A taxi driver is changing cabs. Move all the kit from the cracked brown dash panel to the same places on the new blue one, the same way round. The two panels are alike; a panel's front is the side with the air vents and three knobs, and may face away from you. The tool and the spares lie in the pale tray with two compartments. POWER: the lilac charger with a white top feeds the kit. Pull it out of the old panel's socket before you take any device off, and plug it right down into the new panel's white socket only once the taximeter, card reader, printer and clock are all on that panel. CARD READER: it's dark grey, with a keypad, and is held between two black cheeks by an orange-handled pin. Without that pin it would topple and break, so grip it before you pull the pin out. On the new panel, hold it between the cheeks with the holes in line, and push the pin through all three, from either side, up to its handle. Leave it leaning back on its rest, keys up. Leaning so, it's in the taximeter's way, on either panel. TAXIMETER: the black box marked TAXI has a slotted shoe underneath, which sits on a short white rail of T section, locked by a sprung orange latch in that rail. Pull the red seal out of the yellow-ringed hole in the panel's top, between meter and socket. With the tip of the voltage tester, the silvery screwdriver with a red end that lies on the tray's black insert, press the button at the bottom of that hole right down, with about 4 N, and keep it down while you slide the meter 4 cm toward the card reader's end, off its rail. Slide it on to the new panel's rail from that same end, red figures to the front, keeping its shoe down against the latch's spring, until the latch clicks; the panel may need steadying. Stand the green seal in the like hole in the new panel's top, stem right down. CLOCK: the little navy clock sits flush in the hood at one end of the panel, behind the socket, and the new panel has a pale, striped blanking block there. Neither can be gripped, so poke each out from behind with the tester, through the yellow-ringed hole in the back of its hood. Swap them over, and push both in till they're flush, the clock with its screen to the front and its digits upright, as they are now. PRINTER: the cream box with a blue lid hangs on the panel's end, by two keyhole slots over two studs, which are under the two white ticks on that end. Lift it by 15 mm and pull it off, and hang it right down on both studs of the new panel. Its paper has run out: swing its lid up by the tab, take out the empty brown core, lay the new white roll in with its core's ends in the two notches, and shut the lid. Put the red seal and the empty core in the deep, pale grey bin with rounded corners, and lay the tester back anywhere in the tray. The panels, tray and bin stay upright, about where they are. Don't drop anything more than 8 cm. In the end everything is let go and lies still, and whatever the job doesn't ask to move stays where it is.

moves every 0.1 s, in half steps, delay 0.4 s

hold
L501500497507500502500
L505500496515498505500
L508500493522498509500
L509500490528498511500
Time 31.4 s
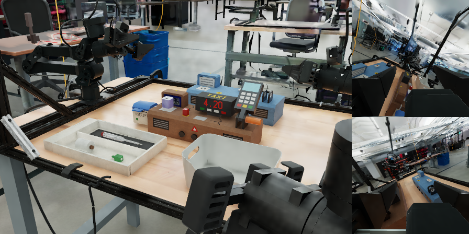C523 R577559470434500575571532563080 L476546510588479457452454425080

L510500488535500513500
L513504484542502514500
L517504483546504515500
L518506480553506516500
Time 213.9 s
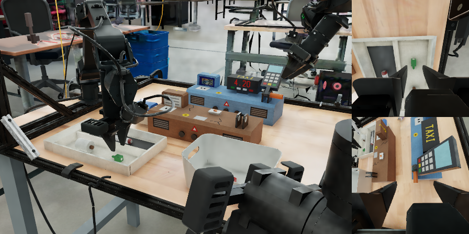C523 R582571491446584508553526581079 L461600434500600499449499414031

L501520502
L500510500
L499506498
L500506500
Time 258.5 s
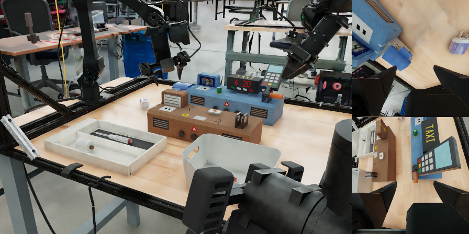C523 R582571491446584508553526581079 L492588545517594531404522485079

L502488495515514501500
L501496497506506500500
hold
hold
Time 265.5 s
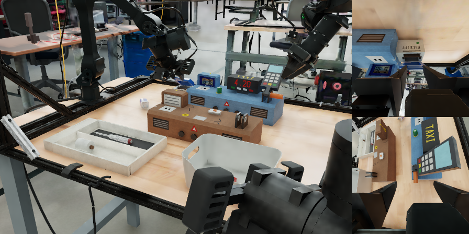C523 R582571491446584508553526581079 L502585544536578551416503555032

L510488515485502510500
L510490515485502510500
L511490517484502508500
L510492515486500508500
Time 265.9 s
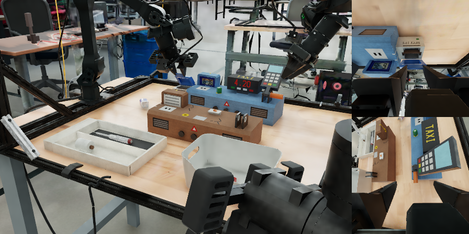C523 R582571491446584508553526581079 L504582547531585543416503554032

L506496511491500505500
L506498511493500505500
L507498512492502507500
L507498512490502508500
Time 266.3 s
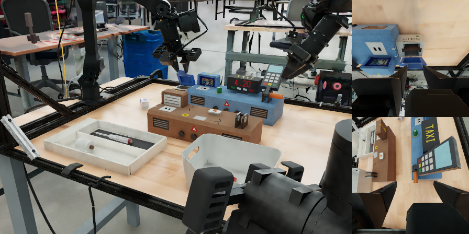C523 R582571491446584508553526581079 L506580551525591532416504555032

L506498511491500505500
L506500511491500505500
L508500510491500505500
L505500509493500505500
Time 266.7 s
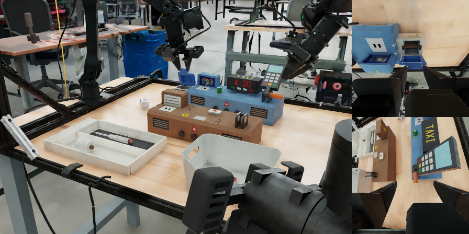C523 R582571491446584508553526581079 L508579553521594527416503555032

L505502507493500505500
L505502509493502505500
L505502509493502505500
L505502509495500504500
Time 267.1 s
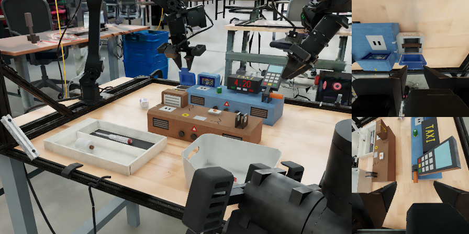C523 R582571491446584508553526581079 L509579555518596521416504555032

L505502507495500504500
L505502507495500504500
L505502507493500505500
L505502507493500505500
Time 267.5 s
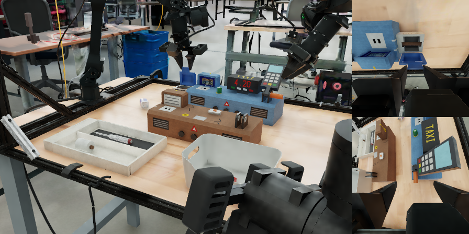C523 R582571491446584508553526581079 L510579556515598516416504555032

L505504507493502505500
L505502507495502504500
L503502503
hold
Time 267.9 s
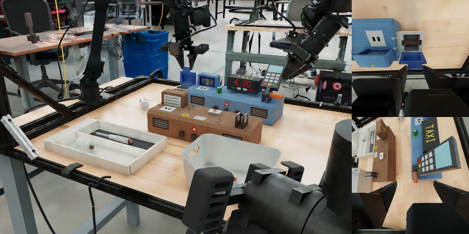C523 R582571491446584508553526581079 L511580558512598513416503554032

hold
hold
L500502500500500500515
L500500500500500500515
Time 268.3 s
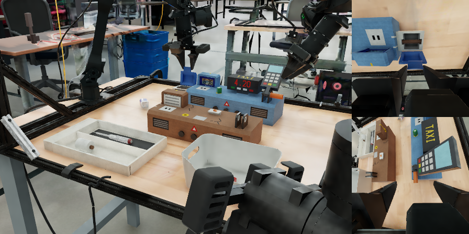C523 R582571491446584508553526581079 L511580559510599509416503555032

L500500500500500500510
hold
hold
hold
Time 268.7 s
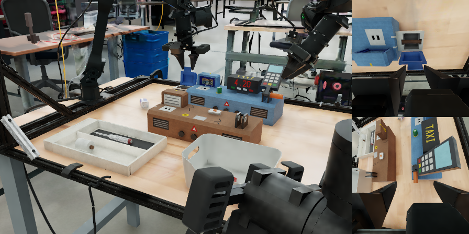C523 R582571491446584508553526581079 L511580559510599510416503555040

hold
L497488499
L497476497
L497470497
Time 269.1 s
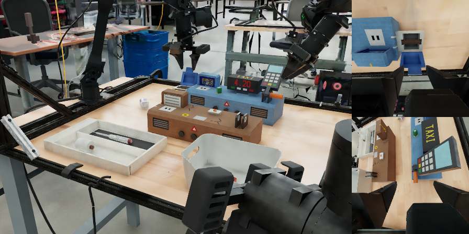C523 R582571491446584508553526581079 L511580559510599510417503555045

L497470497500500500534
L497470497500500500534
L497470497500500500522
L497474499499500498505
L498486501
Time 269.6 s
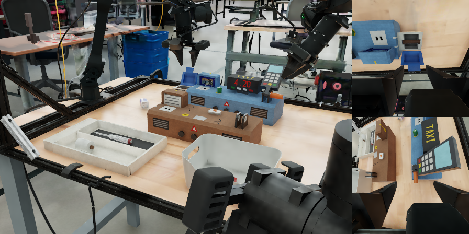C523 R582571491446584508553526581079 L511576558510599510417503555051

hold
hold
hold
hold
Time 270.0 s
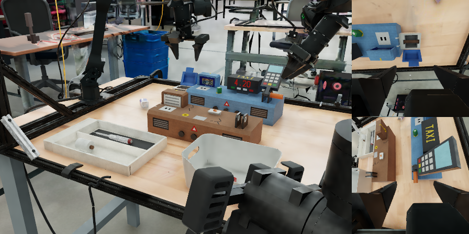C523 R582571491446584508553526581079 L510570558510599509417503555079

hold
L501500497500498500500
L499500498500494500500
L499502498500488500500
L499504496497482499500
L497506493495476498500
L495506491495472498500
L495506493497466497500
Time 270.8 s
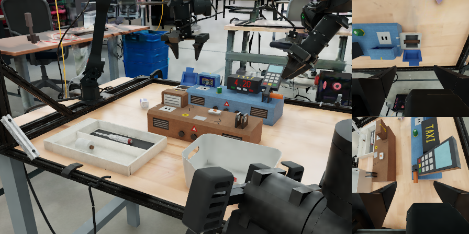C523 R582571491446584508553526581079 L510570558511599509415504553079

L496508491497462497500
L496508491495460498500
L496508489494458496500
L495508487494456496500
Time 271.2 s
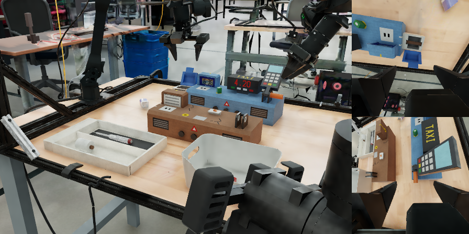C523 R582571491446584508553526581079 L510571556511599509408506538079

L493510488494452496500
L493510488494452496500
L493510488493450494500
L495508487493450494500
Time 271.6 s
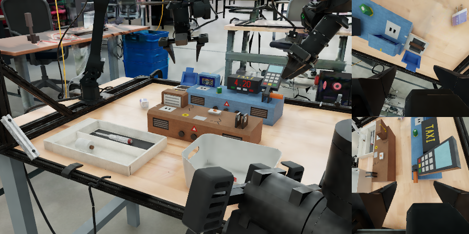C523 R582571491446584508553526581079 L509572554511599509401510510079

L494508489494450496500
L494508489494452496500
L494510489494454496500
L495510487494456496500
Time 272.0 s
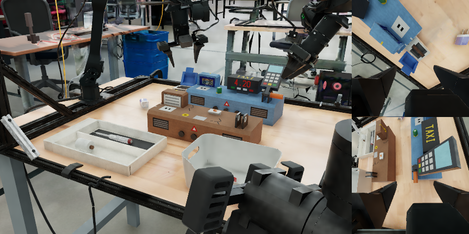C523 R582571491446584508553526581079 L508574552511599509404513476079

L493508488494458496500
L495506491494462496500
L495506491494466496500
L495506493497470497500
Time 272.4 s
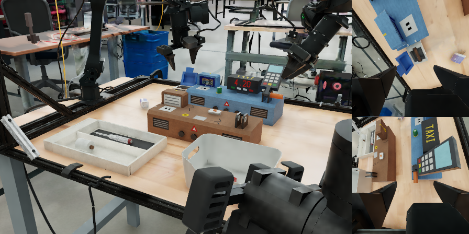C523 R582571491446584508553526581079 L506576549511599510417515446079

L497506493497474497500
L498504494497478497500
L497504497497484499500
L497502499500490500500
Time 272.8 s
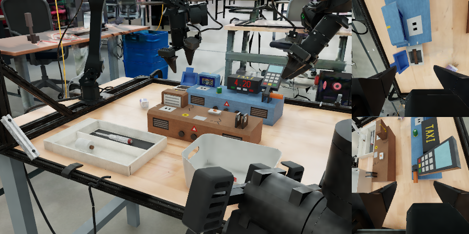C523 R582571491446584508553526581079 L505577548512599510434515426079

hold
hold
hold
hold
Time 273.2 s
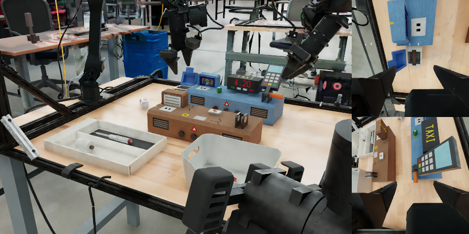C523 R582571491446584508553526581079 L505578546512599510445515418079

hold
L500512500500500500460
L501526502500500500460
L503530503500500500460
L505530502500500500472
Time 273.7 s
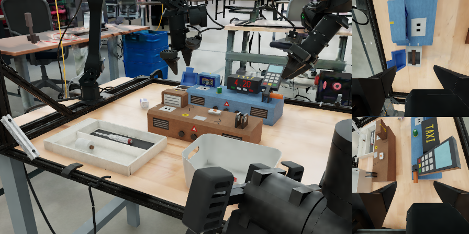C523 R582571491446584508553526581079 L505578546512599510446515417079

L503528501500500500484
L503530501502502499494
L503526501
L503526503
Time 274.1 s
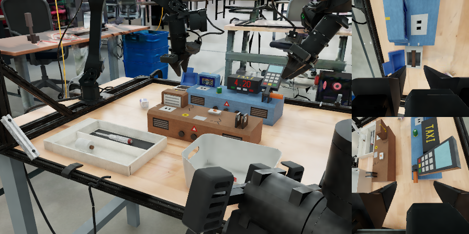C523 R582571491446584508553526581079 L505582547512599510446515417030

L506528504
L506528504
L505528502
L503530503
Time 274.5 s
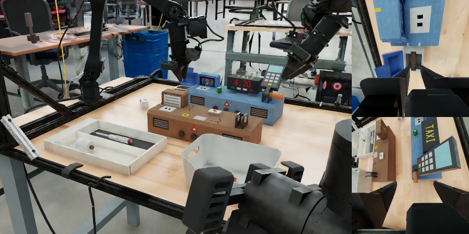C523 R582571491446584508553526581079 L505588547512599511446515417020

L505528502
L503518501
L503508501
L501506502
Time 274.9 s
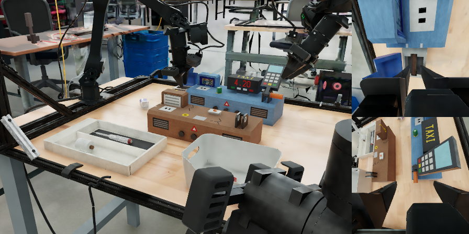C523 R582571491446584508553526581079 L506594547512599511446516417020

L503506501
L501504502500500500480
L500502500500500500480
L500500500500500500491
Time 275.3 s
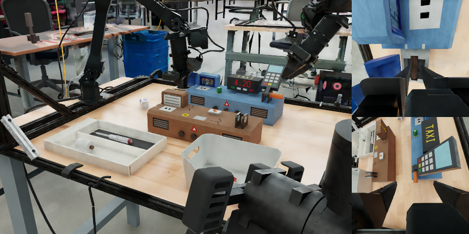C523 R582571491446584508553526581079 L506597548512599511446516417020

L500500500500500500491
L503500501500500500491
L500488500
L501474502
